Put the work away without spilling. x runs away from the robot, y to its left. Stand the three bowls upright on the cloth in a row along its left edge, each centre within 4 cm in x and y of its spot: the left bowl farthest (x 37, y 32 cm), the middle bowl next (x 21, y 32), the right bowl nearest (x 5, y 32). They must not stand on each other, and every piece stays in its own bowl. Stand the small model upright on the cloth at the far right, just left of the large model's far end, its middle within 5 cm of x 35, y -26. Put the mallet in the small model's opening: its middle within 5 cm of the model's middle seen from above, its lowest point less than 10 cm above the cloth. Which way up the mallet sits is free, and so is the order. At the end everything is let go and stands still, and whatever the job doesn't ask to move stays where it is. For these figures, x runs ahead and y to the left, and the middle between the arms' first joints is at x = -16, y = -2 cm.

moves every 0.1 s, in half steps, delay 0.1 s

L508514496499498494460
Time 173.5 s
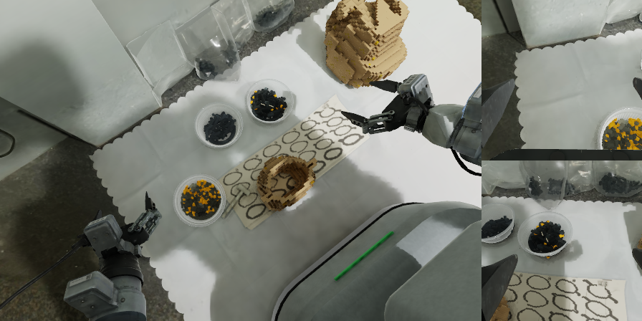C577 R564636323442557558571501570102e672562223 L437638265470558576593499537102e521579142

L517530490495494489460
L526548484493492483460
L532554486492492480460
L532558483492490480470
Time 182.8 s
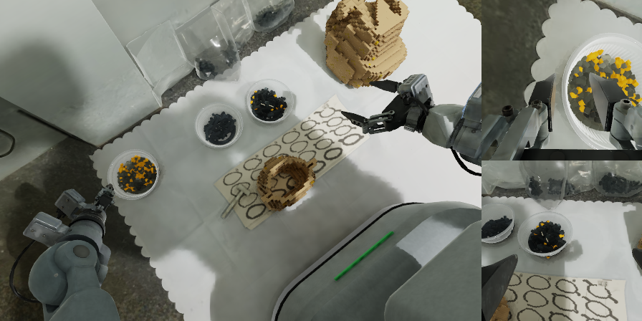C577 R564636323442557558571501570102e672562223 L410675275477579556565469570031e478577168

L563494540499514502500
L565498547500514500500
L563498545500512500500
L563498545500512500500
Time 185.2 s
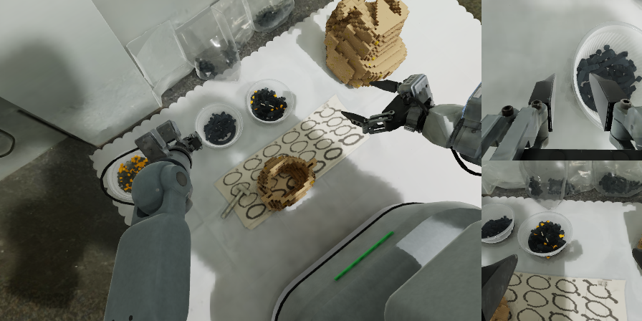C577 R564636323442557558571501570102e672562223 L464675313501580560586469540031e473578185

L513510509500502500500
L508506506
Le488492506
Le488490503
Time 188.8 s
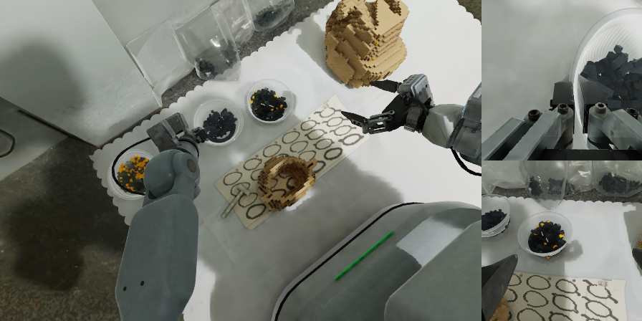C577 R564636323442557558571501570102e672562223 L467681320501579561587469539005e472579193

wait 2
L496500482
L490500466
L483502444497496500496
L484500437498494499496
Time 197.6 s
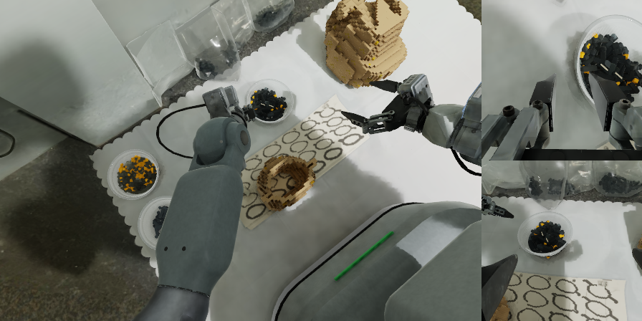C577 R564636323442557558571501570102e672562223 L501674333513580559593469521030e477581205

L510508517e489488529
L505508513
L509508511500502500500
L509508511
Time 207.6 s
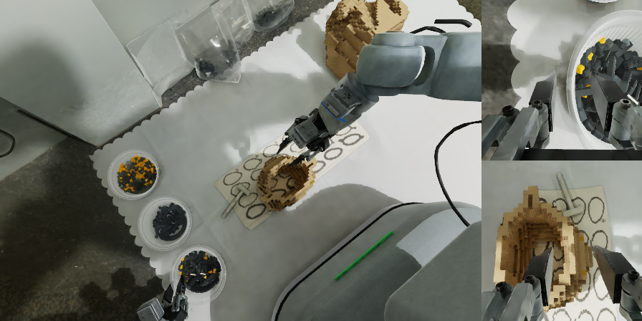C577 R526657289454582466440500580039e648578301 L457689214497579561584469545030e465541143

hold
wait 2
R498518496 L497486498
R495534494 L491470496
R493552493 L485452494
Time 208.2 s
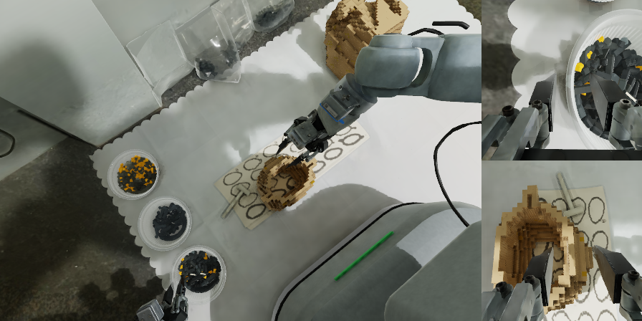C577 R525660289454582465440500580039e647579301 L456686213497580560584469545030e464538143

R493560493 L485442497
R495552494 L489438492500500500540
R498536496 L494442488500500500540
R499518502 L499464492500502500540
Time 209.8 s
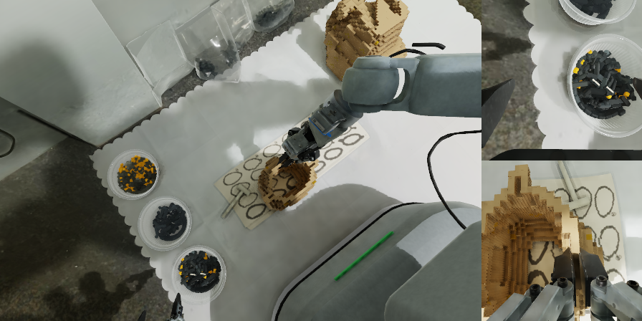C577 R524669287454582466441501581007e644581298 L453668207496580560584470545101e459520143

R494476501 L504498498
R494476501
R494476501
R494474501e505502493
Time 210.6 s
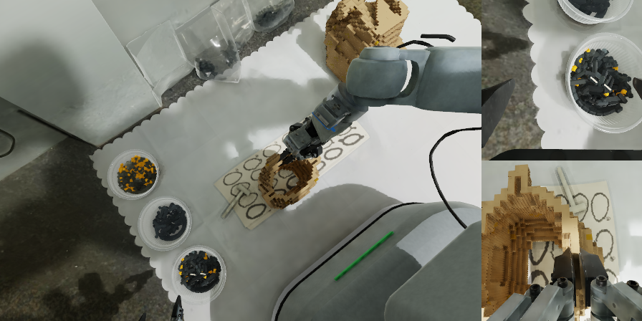C577 R524664288454582466441501581007e646581298 L453668207497580560584469545101e459519143

R495492497
R495492497
R495492497
R497496498
R498498499
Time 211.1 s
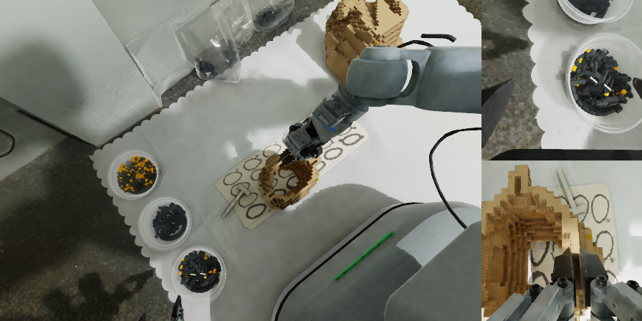C577 R524663287454582466441500580007e646581298 L453668207497580560584469545101e459519143

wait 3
R503498517500508500495
R508500533500514500495
R517502556503522500495
R520504568501528498495
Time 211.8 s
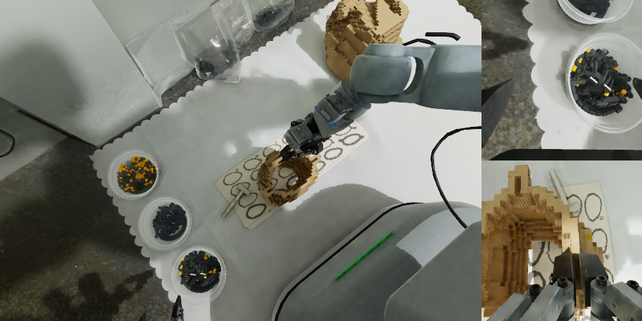C577 R524662291451581468446501584007e647581297 L453668207497580560584469545101e459519143

R520502571500530500495
R519502573500530500495
R524504573501530498495
R524504573501528498495
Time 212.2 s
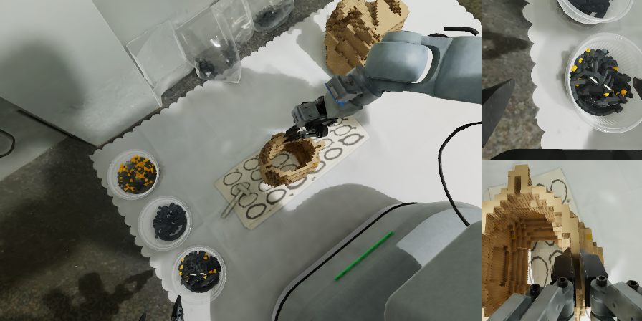C577 R527662305446581479464501593007e652580294 L453668207497580560584469545101e459519143

R525506572501528498495
R524506573501530498495
R524504573501530498495
R522504572501530498495
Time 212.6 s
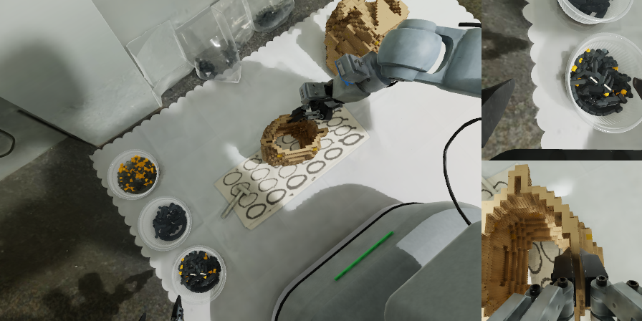C577 R532662321443581492487501599007e655580290 L453668207497580560584469545101e459519143

R522504572501530498495
R522504570500530500495
R522504570500528500495
R523504571501528498495
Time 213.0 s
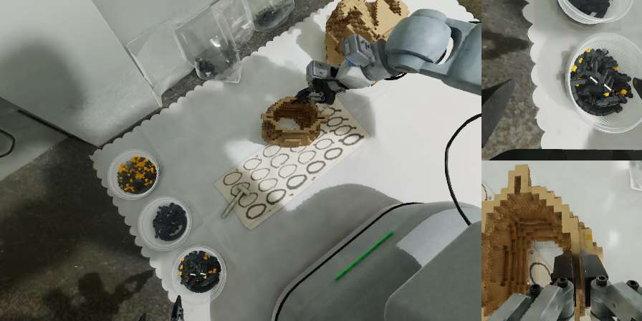C577 R536663334442581503507501600007e655582286 L453668207497580560584469545101e459519143

R524504573501530498495
R522502572500530500495
R522504572500530500495
R524504573501530498495
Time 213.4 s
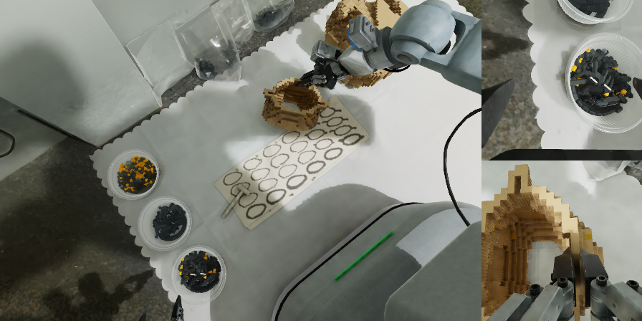C577 R539663349444581516527501596007e653584283 L453668207497580560584469545101e459519143

R523504571501530498495
R522502572500528500495
R523500575501528498495e518464567
R525502575503526495495e513468564
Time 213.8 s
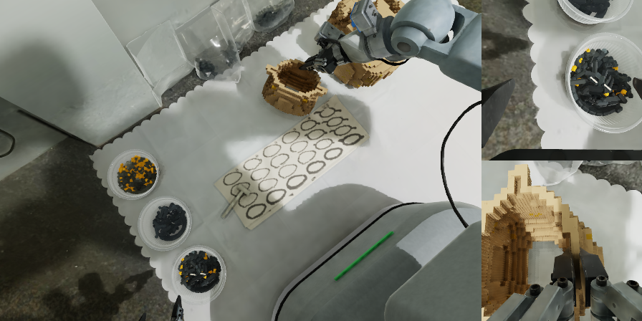C577 R543663362448581526548502588007e651584285 L453668207497580560584469545101e459519143

R516504543502514497495
R511510533501512498495
R515514538500514497495
R514510542501516498495e492496521
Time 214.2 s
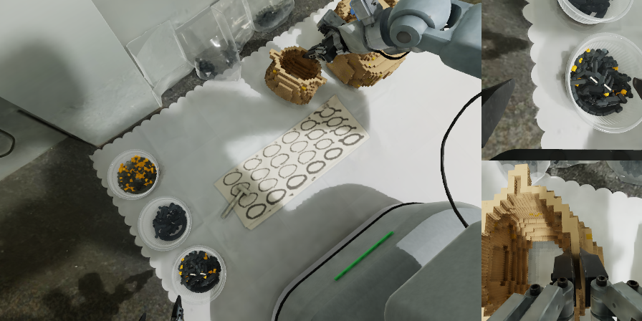C577 R546664369451582531556501583007e652581291 L453668207497580560584469545101e459519143

R510506534503512500495e500488524
R507514517
R507520510
R506518509
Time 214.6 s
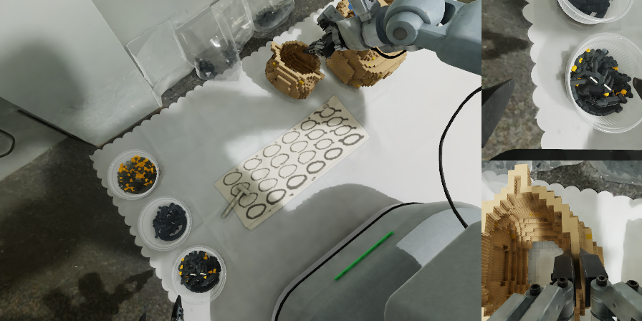C577 R547666374454581535561501579007e651580295 L453668207497580560584469545101e459519143

R503516507e502488521
R501516506501502498495e503484527
R509516511
R507516510
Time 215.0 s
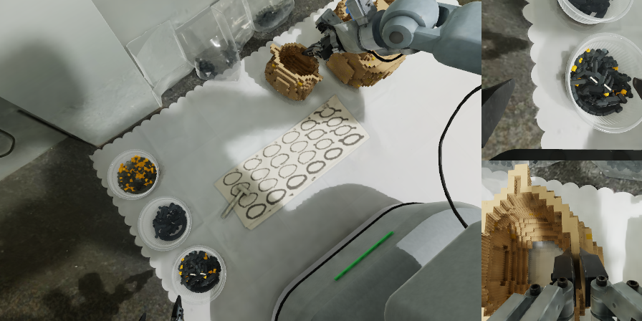C577 R547669374454581535562501579007e651579297 L453668207497580560584469545101e459519143

R505508506501500498533
R502502504500500500533
R503502502500500500527
R505502503501500498509
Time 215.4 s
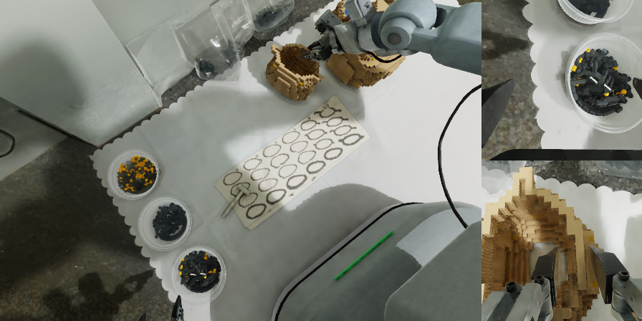C577 R547670375453581535562501579037e651579298 L453668207497580560584469545101e459519143

R507504505
R508504503
R506504502
R504504501
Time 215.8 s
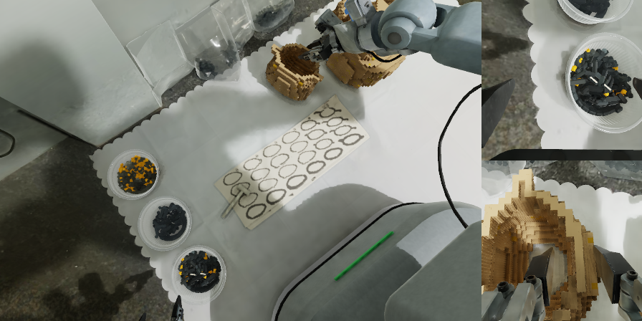C577 R547670375454581536562501579038e651579298 L453668207497580560584469545101e459519143

R504504501
hold
hold
hold
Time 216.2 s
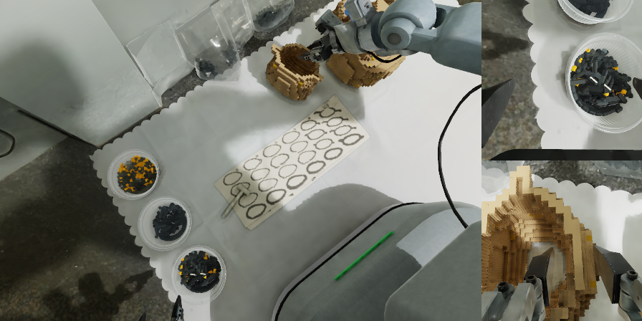C577 R547671375454581536562500579038e651578298 L453668207497580560584469545101e459519143

hold
R500480500
R500462500
R494438498
R493430493e530464527
R481436474499488504488e536452536
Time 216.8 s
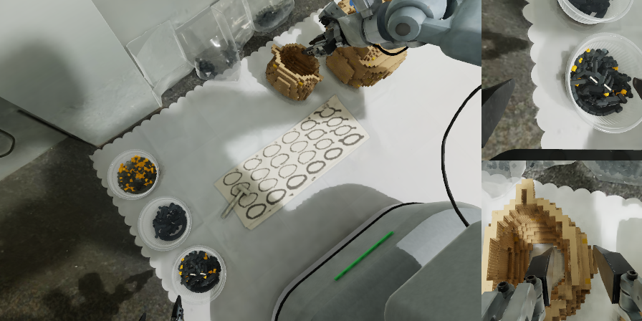C577 R548661375455582535563501578038e654575299 L453668207497580560584469545101e459519143

R473446459501478506488
R465466438499474509491
R466476431499472509500e525458527
R470492429498470506500e518458533
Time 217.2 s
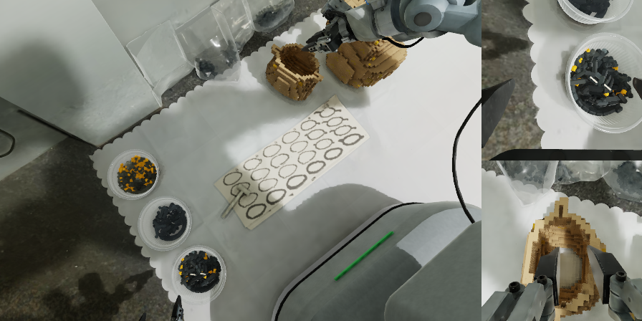C577 R543654365446580527549503587027e660568304 L453668207497580560584469545101e459519143

R466496431500468507500
R465504428499470509500
R468508431497472508500
R469510434498472506500
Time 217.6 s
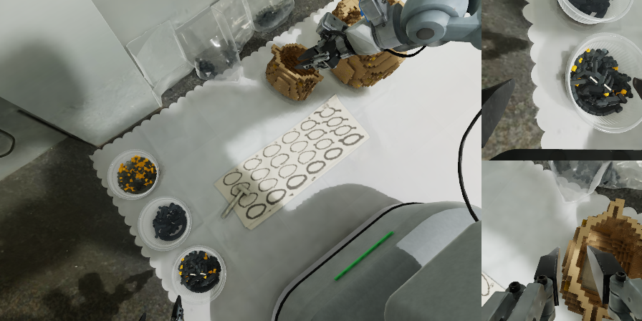C577 R536654352437577514529506596027e661563308 L453668207497580560584469545101e459519143

R469512436498472506500e489492519
R469516434498472506500e486496517
R472516436498472506500
R470518435497474508500
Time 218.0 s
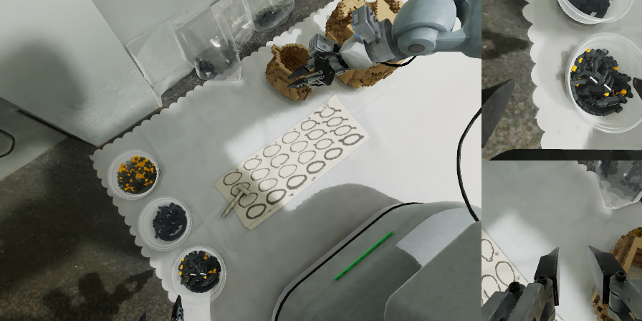C577 R530657339433574501509507599027e659563311 L453668207497580560584469545101e459519143

R470518435497474508500
R470518435498472506500
R469518436500472507500
R468516435500474507500
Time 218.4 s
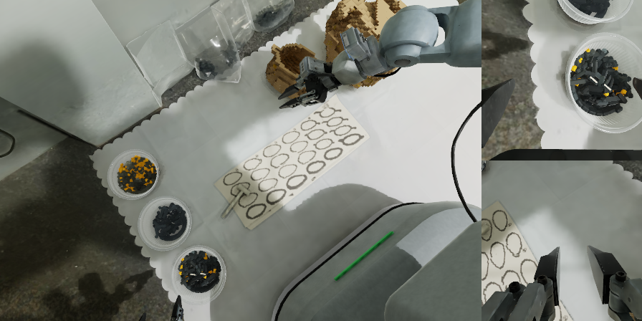C577 R524660326430570487488507599027e654566312 L453668207497580560584469545101e459519143

R470520435498474506500
R469518436497472508500
R471518437498472506500
R473518439498474506500
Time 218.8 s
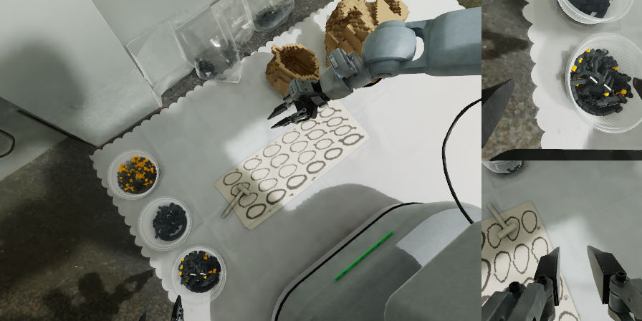C577 R519663315431567475471507596027e648569313 L453668207497580560584469545101e459519143

R469516436497474508500
R472518436498474506500
R471518437498472506500
R469518436498472506500e449528493
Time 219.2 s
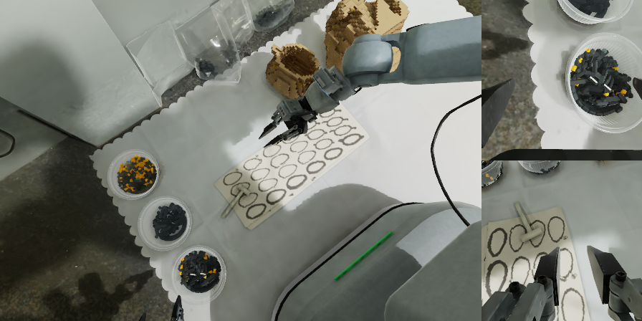C577 R512667300434563459451506587027e638573313 L453668207497580560584469545101e459519143

R470520439498474506500e447528489
R471518437498474506500
R473518439500474507500
R473518439498474506500
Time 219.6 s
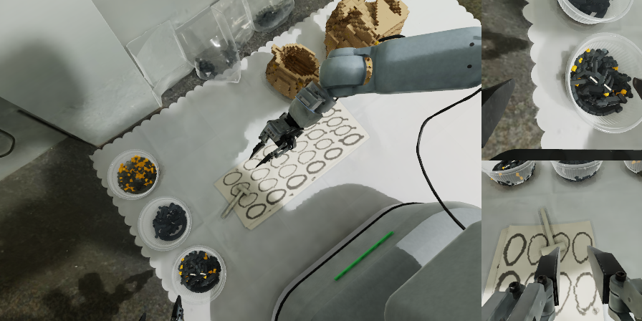C577 R506670287440560447435503576027e627578312 L453668207497580560584469545101e459519143

R474522440498474506500
R483514466499484504500
R487520473499488502500
R488526472499488502500
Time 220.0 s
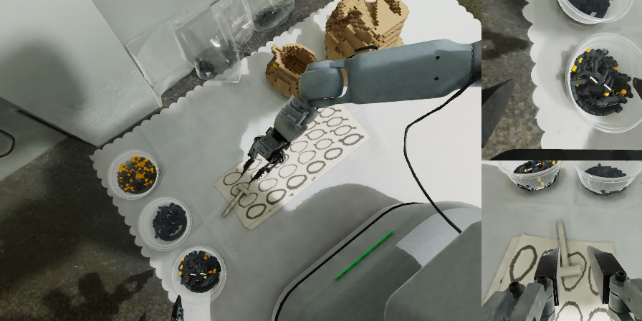C577 R503674279446558439425501566027e617581311 L453668207497580560584469545101e459519143

R483524466499488502500
R494516481500492500500
R497516490
R496518492
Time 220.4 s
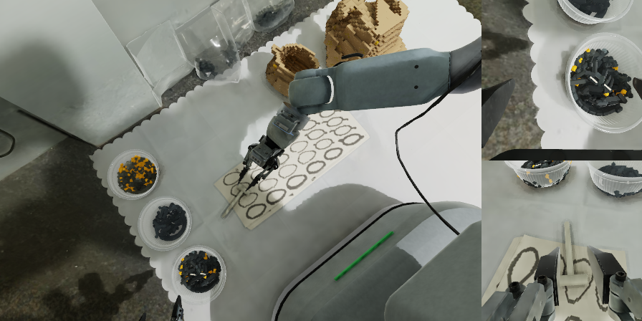C577 R500677275449557436422501562027e611582309 L453668207497580560584469545101e459519143

R495518489
R497516490499498502500
R497516490
R497516490
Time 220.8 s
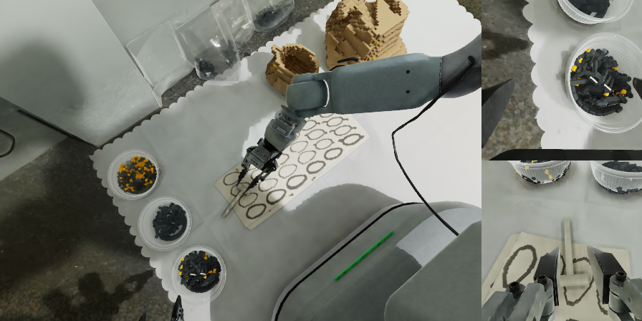C577 R499681273449557435421500561027e608583307 L453668207497580560584469545101e459519143

R497514490
R499510492
R500506493
R500502493
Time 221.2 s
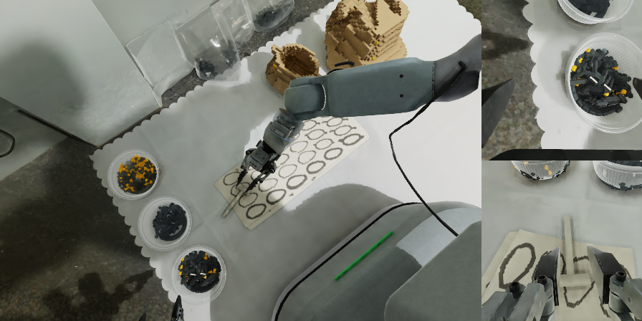C577 R499683273450557435421500561027e606584306 L453668207497580560584469545101e459519143

R499500494
R497500493
R497500493
R499500494
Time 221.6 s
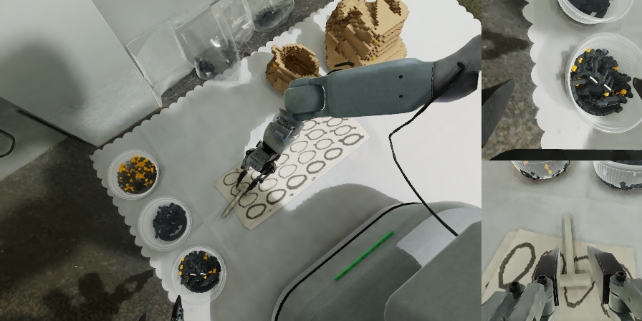C577 R499683273450557435421500561027e606584306 L453668207497580560584469545101e459519143

hold
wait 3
R499514494
R495528489
R493544485
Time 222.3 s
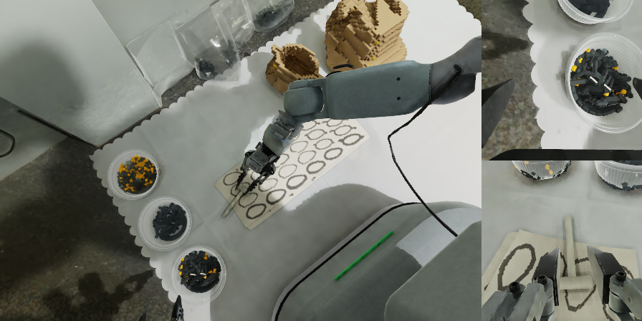C577 R498686271450556434421500561027e603585304 L453668207497580560584469545101e459519143

R494552488
R498538496
R500528500
R497522500
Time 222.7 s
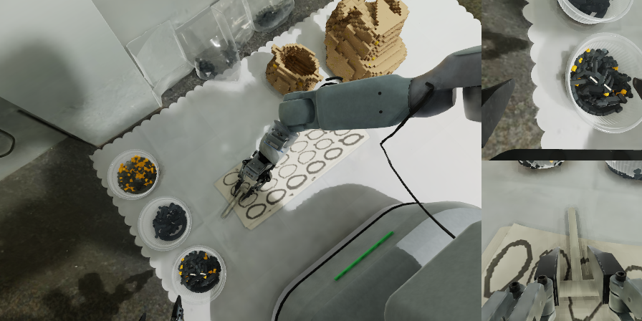C577 R497692268450556434421500561027e597586300 L453668207497580560584469545101e459519143

R496514499501500498474
R499506504501500498474
R499500509500500500484
R499500504500500500494
